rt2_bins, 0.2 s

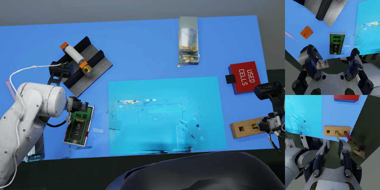R 244 -378 161, 18 4 -98, 5 -100 -3, 36. L 431 230 127, 18 -4 -98, -32 -95 -2, 106. Camera 191 26 1005, 25 -5 -97, -19 -98 0

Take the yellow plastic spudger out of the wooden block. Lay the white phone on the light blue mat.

0 112 117 128 125 140 122 181 119 126 114 132 141 125 32
